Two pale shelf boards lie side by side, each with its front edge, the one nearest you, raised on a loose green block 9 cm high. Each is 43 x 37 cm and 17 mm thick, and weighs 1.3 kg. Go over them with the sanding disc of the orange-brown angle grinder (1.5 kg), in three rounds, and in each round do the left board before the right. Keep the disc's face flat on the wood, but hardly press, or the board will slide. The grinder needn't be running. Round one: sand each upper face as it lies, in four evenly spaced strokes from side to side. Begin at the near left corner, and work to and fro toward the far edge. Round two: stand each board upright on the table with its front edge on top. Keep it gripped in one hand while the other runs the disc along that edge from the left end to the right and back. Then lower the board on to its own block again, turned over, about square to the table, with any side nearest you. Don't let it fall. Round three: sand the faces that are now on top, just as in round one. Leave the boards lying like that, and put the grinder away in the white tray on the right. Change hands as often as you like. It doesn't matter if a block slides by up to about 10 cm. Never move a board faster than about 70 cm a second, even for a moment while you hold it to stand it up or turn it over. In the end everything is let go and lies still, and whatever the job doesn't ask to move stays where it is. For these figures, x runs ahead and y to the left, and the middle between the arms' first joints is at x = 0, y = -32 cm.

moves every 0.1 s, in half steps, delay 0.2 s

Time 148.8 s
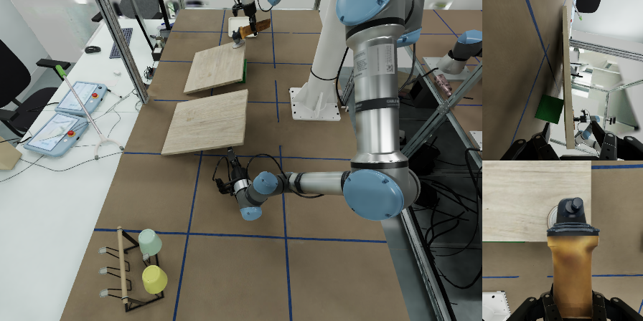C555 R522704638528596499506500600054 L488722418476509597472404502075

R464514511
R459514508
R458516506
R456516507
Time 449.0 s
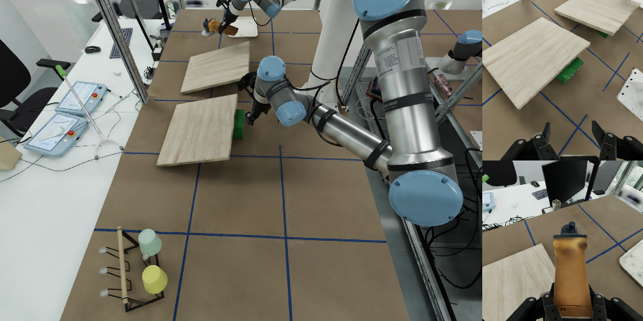C555 R468700640455582535554494584055 L515681427493595531575484564074

R513498550503508503490
R512498547503508503490
R511498545501508504490
R512498547501508504490
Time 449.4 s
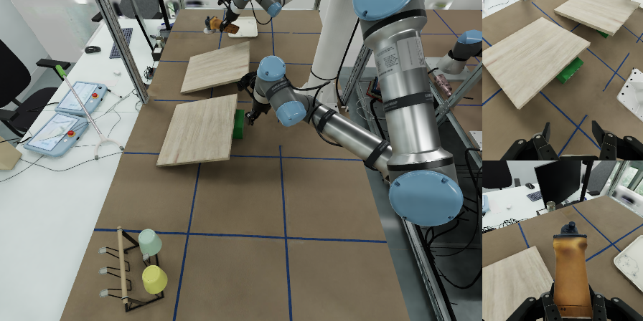C555 R470700646455581537557494582055 L515681427493595531575484564074

R512498547501508502490
R512498548501508502490
R513498550502508501490
R513500550503508503490
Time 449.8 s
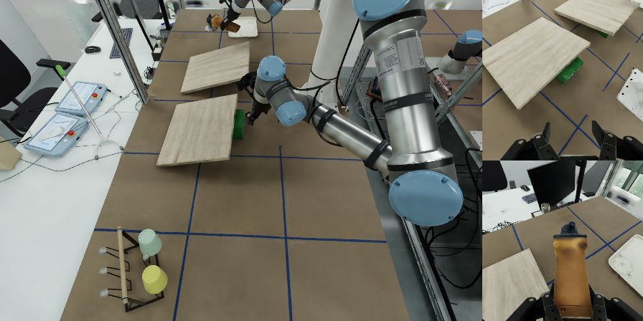C555 R472700651455581539559494580055 L515681427493595531575484564074

R513500550503508503490
R512500547503508503490
R512500547501508504490
R512500547501508504490
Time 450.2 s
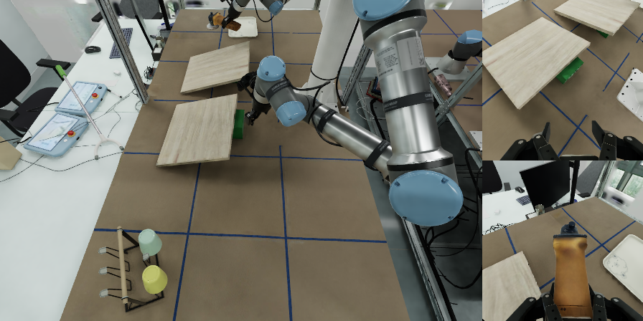C555 R474700657456580541562494578055 L515681427493595531575484564074

R512500548501508504490
R512500548501508504490
R513500550503508503490
R513500550503508503490
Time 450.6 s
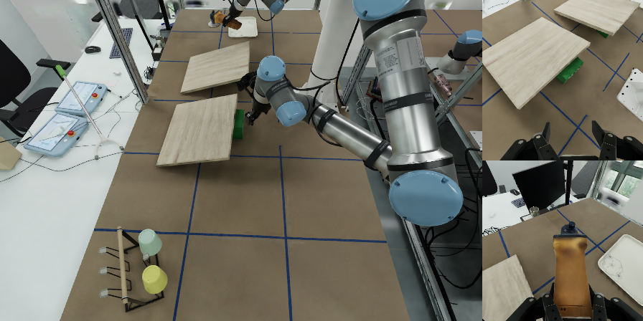C555 R475701662456579543564494576055 L515681427493595531575484564074

R513500550502508501490
R512500547502508501490
R512502547501508502490
R512502547501508502490
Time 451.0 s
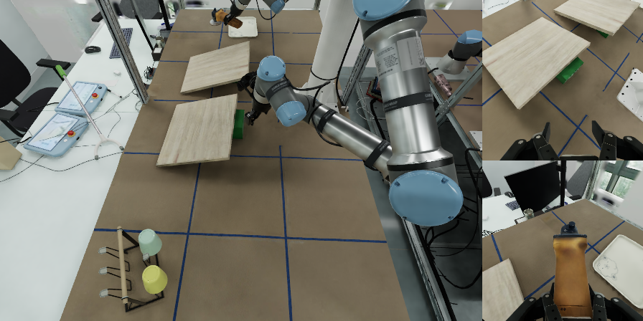C555 R477701668457578545567494574055 L515681427493595531575484564074

R512504547501508504490
R514504548501508504490
R514506548503508503490
R513504550503508503490
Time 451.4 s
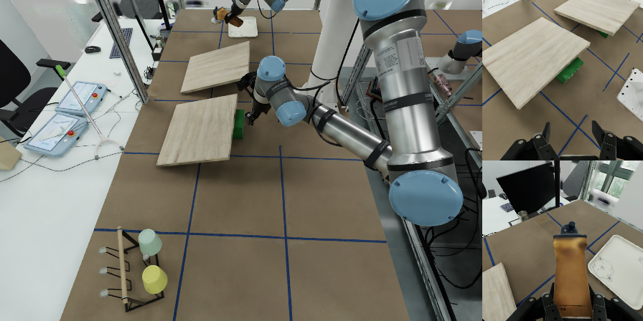C555 R478701673457578547569495572055 L515681427493595531575484564074

R513506550503508503490
R512504547502508501490
R512506547502508501490
R512508548502508501490
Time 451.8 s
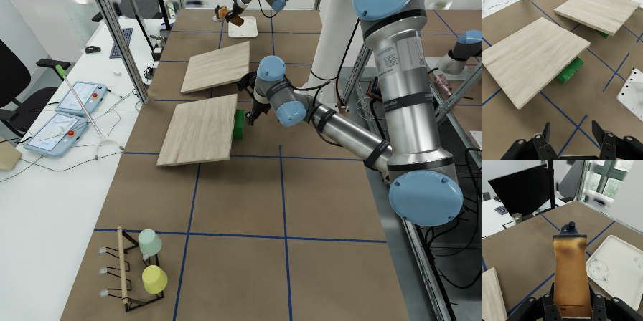C555 R480702678458576549571495570055 L515681427493595531575484564074

R513510550502508501490
R516512552501508504490
R516512552501508504490
R516512552501508504490
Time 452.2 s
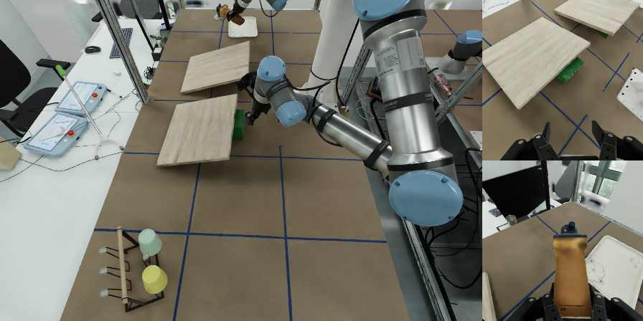C555 R482702683459576550573495568055 L515681427493595531575484564074

R514512552503508503490
R512510548502506501490
R512510548502506501490
R512512548502506501490
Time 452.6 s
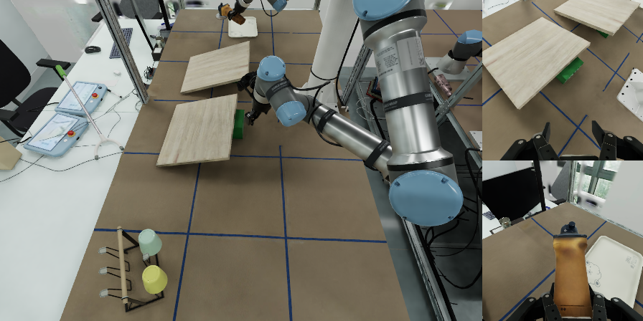C555 R484704689459575552576496565055 L515681427493595531575484564074

R514514548502506501490
R515514550502508501490
R515516550503508503490
R516516552503508503490
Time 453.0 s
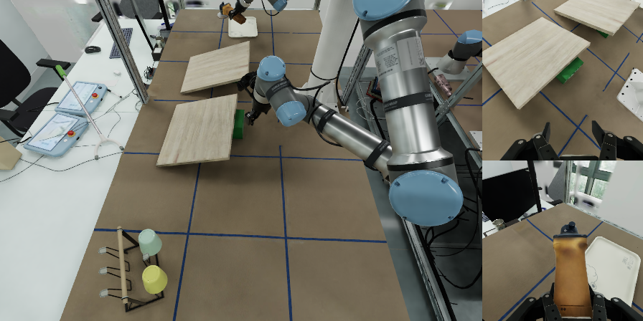C555 R485705694460575553577496564055 L515681427493595531575484564074

R516516552503508503490
R514514548502506501490
R514514546502506501490
R514516548502506501490
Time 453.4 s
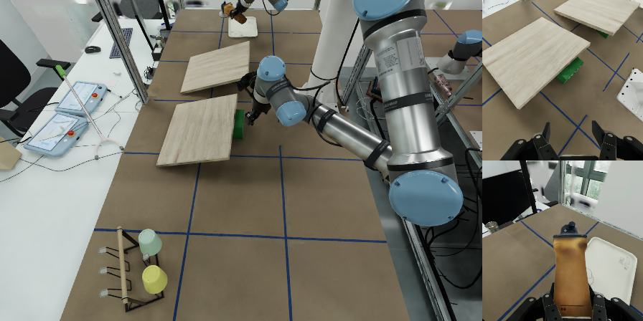C555 R487707699461574555579496561055 L515681427493595531575484564074

R514518548502506501490
R515518550502508501490
R515518550501508502490
R515518550501508502490
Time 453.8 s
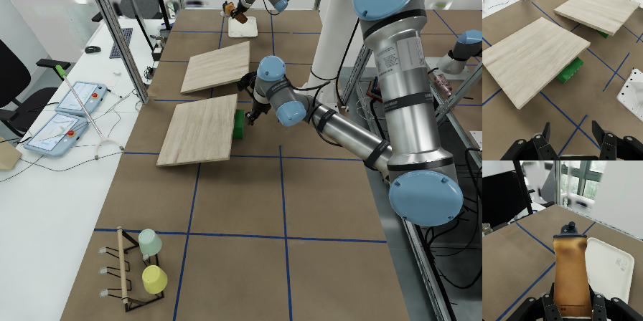C555 R489709704461573556580496560055 L515681427493595531575484564074

R515520550501508504490
R514518546502506501490
R514520546502506501490
R514520546502506501490
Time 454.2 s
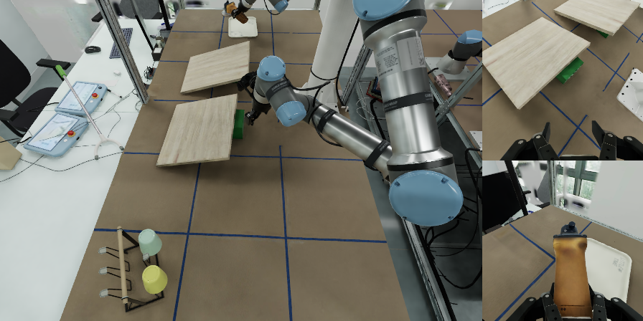C555 R490711709462573558582497557055 L515681427493595531575484564074

R514520548502506501490
R515520550502506501490
R515520550502506501490
R515522550502506501490
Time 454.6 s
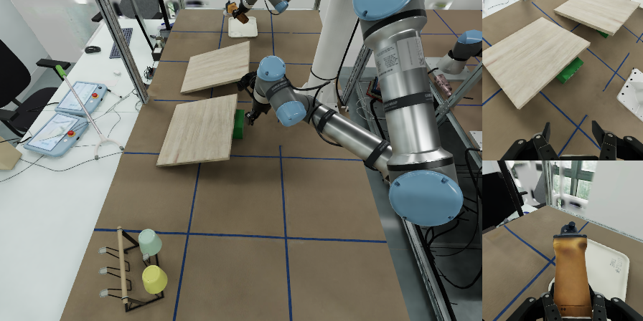C555 R492713714463572559583497555055 L515681427493595531575484564074

R515522550503506503490
R514520546502506501490
R516520545502506501490
R516520545502506501490
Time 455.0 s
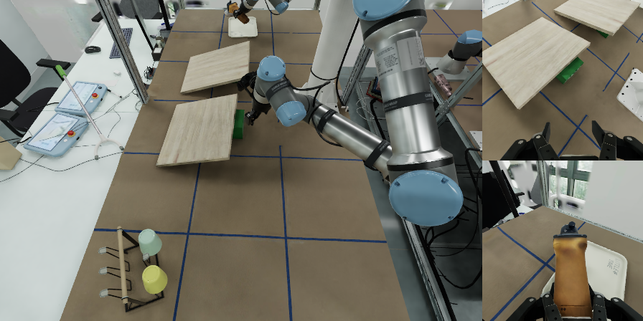C555 R493715719464571560584498554055 L515681427493595531575484564074

R516520547502506501490
R517520549502508501490
R516522552502508501490
R516522552502508501490
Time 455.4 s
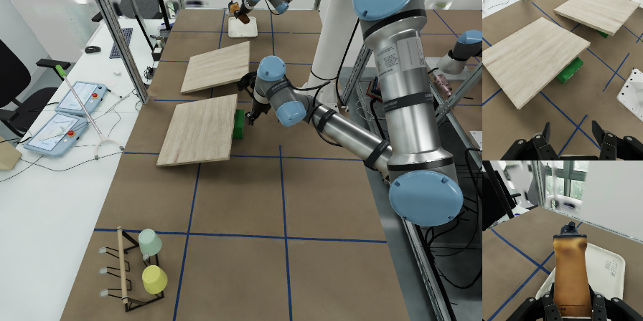C555 R495718724465571561586498552055 L515681427493595531575484564074

R516522552503506503490
R516520545502506501490
R516518545502506501490
R515518542502506501490
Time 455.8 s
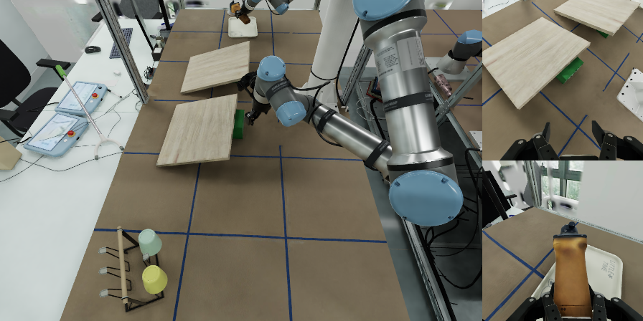C555 R496720729466570563587498549055 L515681427493595531575484564074

R515518542
R514516540
R513516538501504502490
R510514534
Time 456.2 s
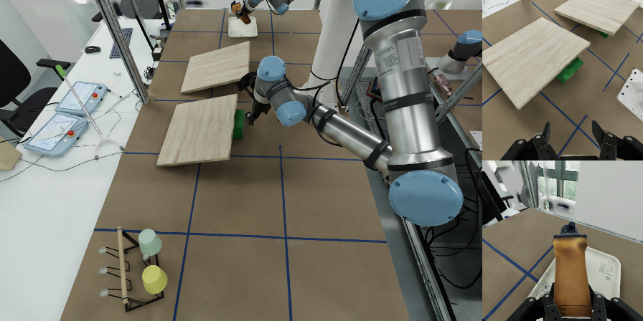C555 R498722733466569564588499548055 L515681427493595531575484564074

R510512533501504502490
R509512531
R511510528502504501490
R510510526
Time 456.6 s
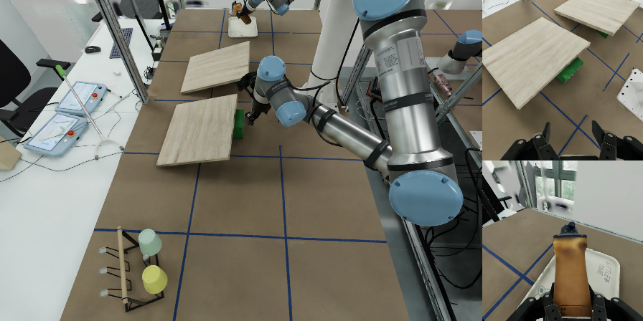C555 R499724737467569564588499547055 L515681427493595531575484564074

R509508522
R508508520502504499490
R508508519
R508506519
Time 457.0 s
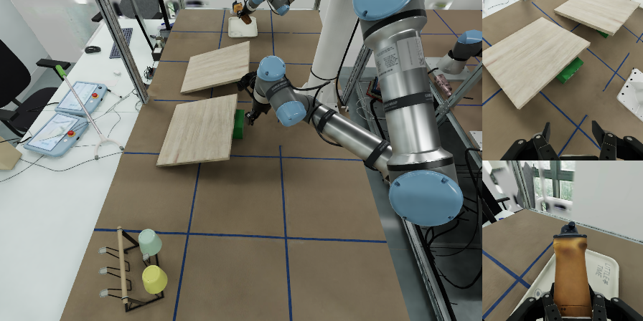C555 R500725739467569565589500546055 L515681427493595531575484564074

R505506517
R505506517
R505506515
R507506515
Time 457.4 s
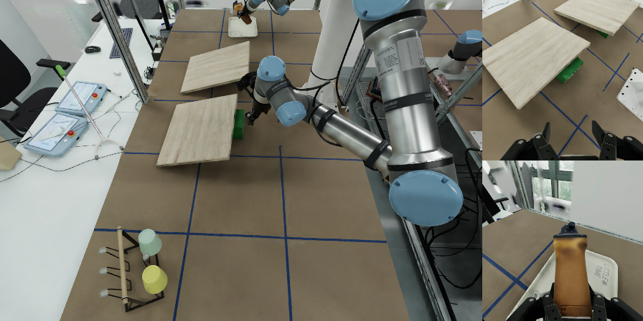C555 R500725740467569565589500545055 L515681427493595531575484564074

R507506515502502499490
R507506515
R507506515
R507504515
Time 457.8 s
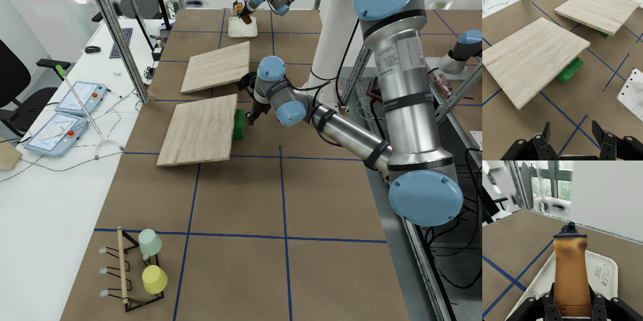C555 R500726741468569565589499545055 L515681427493595531575484564074

R506504513500502500490
R506504513
R506504513
R507504515500504500490
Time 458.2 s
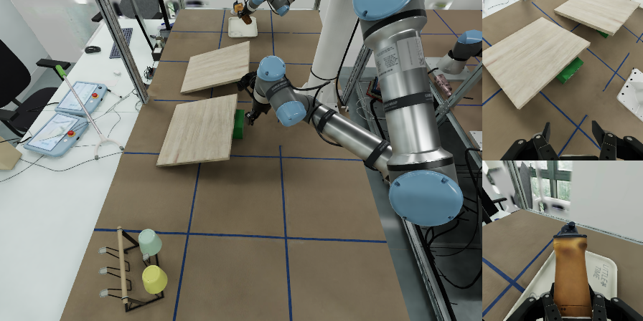C555 R501726742468568565590500545055 L515681427493595531575484564074

R506504513
R505504511
R505504509
R504502507
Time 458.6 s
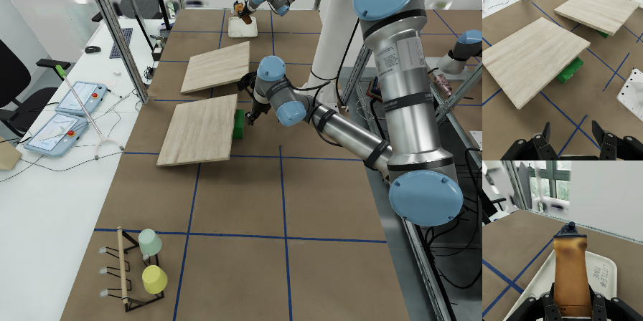C555 R501727743468569565590500544055 L515681427493595531575484564074

R502502506
R501502504
hold
hold
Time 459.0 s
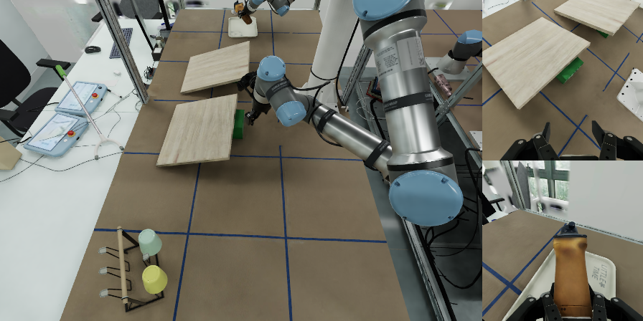C555 R502727744469568566590500543055 L515681427493595531575484564074

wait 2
R499510498
R499522498
R499534498
R499538496498498501490
R499540498
